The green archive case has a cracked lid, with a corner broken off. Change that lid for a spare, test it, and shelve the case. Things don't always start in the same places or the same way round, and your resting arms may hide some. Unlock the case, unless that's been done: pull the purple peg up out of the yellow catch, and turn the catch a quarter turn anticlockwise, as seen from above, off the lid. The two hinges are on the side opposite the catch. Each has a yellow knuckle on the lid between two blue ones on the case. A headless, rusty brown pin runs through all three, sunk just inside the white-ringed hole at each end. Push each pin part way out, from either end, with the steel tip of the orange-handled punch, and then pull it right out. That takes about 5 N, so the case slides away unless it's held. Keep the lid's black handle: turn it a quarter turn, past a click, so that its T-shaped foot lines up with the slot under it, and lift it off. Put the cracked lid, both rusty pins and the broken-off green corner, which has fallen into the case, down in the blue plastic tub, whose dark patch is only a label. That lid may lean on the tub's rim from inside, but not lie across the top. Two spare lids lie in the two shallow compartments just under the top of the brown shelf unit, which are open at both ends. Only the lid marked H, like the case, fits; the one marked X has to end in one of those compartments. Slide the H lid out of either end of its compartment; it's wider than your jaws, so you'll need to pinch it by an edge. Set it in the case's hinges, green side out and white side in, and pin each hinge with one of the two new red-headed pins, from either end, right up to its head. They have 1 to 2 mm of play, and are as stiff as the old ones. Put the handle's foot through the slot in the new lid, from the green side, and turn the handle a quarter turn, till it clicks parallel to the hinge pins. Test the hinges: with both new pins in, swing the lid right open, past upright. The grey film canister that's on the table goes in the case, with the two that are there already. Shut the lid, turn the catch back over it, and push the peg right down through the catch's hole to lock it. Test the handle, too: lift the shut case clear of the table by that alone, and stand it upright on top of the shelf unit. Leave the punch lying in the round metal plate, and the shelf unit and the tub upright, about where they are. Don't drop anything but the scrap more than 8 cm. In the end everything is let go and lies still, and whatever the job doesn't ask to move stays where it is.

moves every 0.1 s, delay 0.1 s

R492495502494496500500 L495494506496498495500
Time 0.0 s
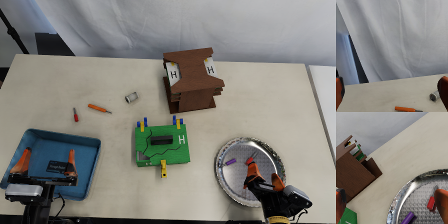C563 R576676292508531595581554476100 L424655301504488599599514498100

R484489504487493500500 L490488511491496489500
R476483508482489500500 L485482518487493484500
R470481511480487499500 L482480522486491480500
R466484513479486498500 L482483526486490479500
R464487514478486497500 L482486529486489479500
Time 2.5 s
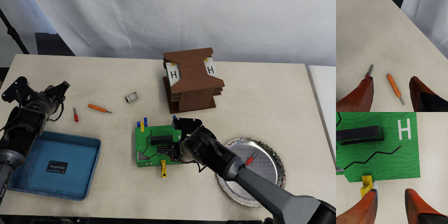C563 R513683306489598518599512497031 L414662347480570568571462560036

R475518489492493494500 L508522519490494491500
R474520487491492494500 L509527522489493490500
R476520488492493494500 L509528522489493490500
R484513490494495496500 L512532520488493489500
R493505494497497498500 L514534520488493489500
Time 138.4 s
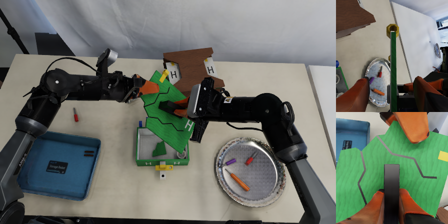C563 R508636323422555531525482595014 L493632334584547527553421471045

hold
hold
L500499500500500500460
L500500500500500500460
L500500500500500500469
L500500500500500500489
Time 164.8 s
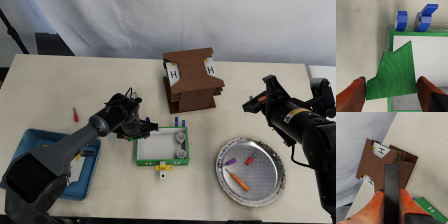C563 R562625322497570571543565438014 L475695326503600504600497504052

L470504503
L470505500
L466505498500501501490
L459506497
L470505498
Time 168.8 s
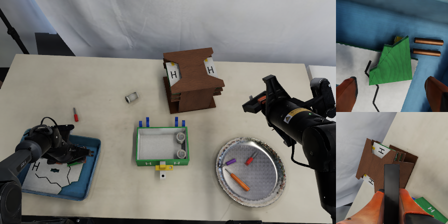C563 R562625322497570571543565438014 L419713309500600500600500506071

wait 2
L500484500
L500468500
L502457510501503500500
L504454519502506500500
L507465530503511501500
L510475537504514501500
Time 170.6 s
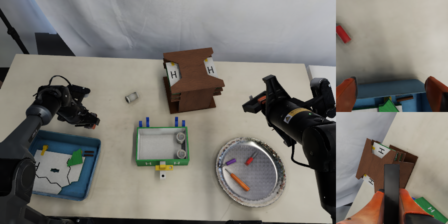C563 R562625322497570571543565438014 L429697341503599510596500471071

L519496526502512499500
L521497528503513499500
L525497534504516500500
L529497535505517500487
L531498535505517500487
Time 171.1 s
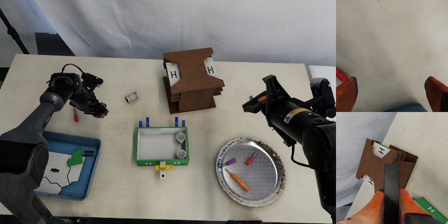C563 R562625322497570571543565438014 L436697353506599514589501454068

L530498533504516500492
L531500532504516500500
L533501530504517500500
L532501527504516500500
L534501525505516500500
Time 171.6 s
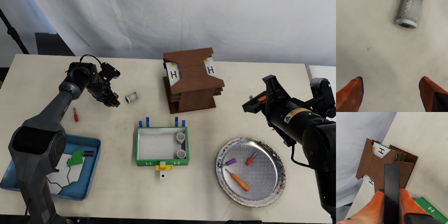C563 R562625322497570571543565438014 L448700367510598518577504436058

L532501522505515500500
L530500519504514500500
L525499516503512500500
L521499512503510500500
L518498508502508500500
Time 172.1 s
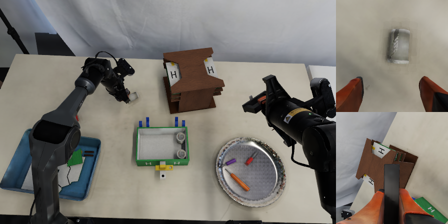C563 R562625322497570571543565438014 L459702376514597521564508423058

L516497506502507500500
L515496505502505500500
L514496504502505500500
L513496504501505500500
L512496504501505500500
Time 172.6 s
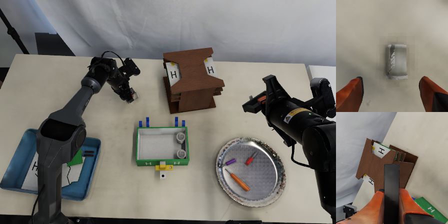C563 R562625322497570571543565438014 L463704378515596522558510419058

L512496504501504500500
L509496502501503499500
L508495500
L506494499
L505494500
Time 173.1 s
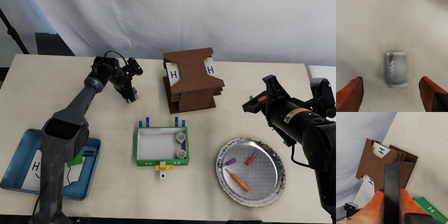C563 R562625322497570571543565438014 L465705380516596522555510417058

L505494500
L505494500
L504494499
L503496499
L502497499
L501497500
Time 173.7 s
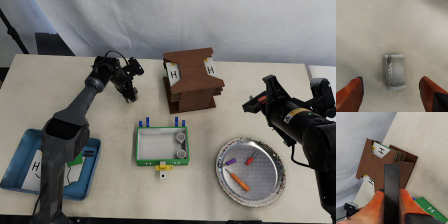C563 R562625322497570571543565438014 L466704380517596522554510416058

L500497500
L500497500
L500498500
L500498500
L500498500
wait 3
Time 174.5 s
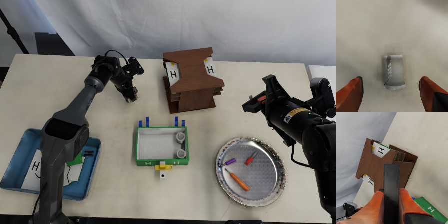C563 R562625322497570571543565438014 L466703380517596523554510416058

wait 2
L500508501500499500500
L500517501500498500500
L501524502500497500500
L501528503500497500500
L501529504
L500530503
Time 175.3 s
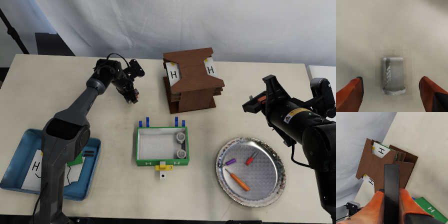C563 R562625322497570571543565438014 L467707380517596523555511417058

L500529503
L500528502
L500526502
L500525502
L500519501
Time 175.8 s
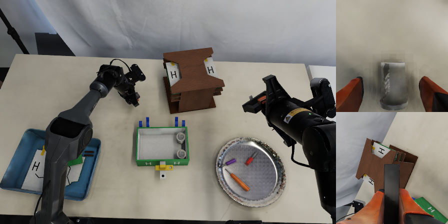C563 R562625322497570571543565438014 L467715381516596524556511418058

L500514500
L500511500
L500510500
L500510500
L500510500
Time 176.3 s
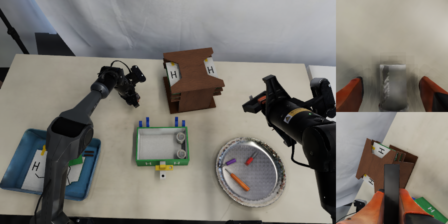C563 R562625322497570571543565438014 L467717381516596524556511418058

L500509500500499501491
L500506499500499500491
L500502500500499500495
hold
hold
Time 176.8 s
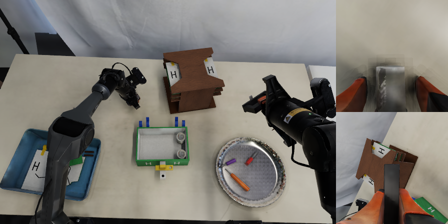C563 R562625322497570571543565438014 L467720380516596523556510418050

hold
L499499501500500500486
L499499501500500500486
L499499501500500501493
hold
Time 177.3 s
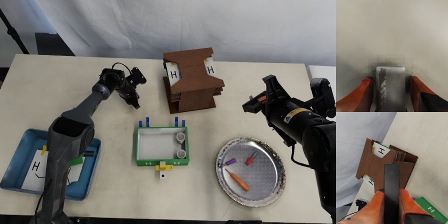C563 R562625322497570571543565438014 L467720381516596523557510418036

hold
hold
L499500499499501500464
L499500499500501500464
L500500499500501500472
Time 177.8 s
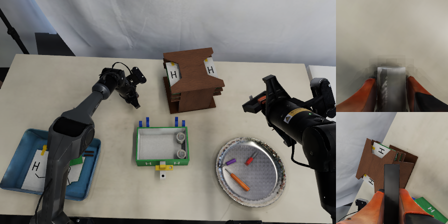C563 R562625322497570571543565438014 L467719381516596523557510418029

L500500500500500500472
L500500500500500500472
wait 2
L500488500
L500476499
L500467499
L500460501
L500468503
